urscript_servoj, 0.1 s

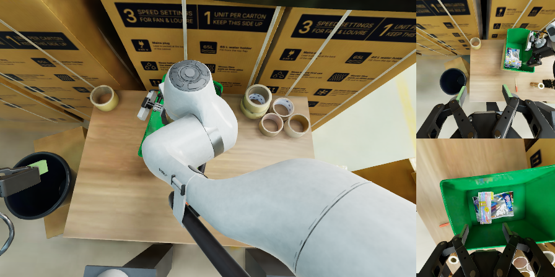R joints 26 19 11 -112 5 138 -40, 510 96 169, 4 17 -99, 97 -25 -1, 82. L joints 6 -63 6 -160 1 126 10, 350 366 400, 49 2 -87, 3 -100 0, 86. Camera 293 -1 796, 31 1 -95, 5 -100 0
servoj([0.4550, 0.3345, 0.1928, -1.9495, 0.0791, 2.4075, -0.7028]) # right
rq_move(10) # right
servoj([0.1055, -1.1020, 0.0970, -2.7871, 0.0175, 2.2025, 0.1699]) # left
rq_move(0) # left

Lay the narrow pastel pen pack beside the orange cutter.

servoj([0.4646, 0.4010, 0.1876, -1.9686, 0.0663, 2.4942, -0.6960]) # right
rq_move(11) # right
